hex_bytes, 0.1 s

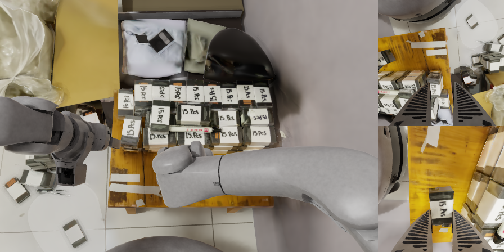R 157 914 228, 32 93 17, -17 -12 98, 47. L -120 827 278, 20 94 26, -98 18 10, 54. Camera 967, 10 92 37, 99 -11 0

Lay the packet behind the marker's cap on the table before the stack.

8118058107F9803803FA58008008008008008008B5
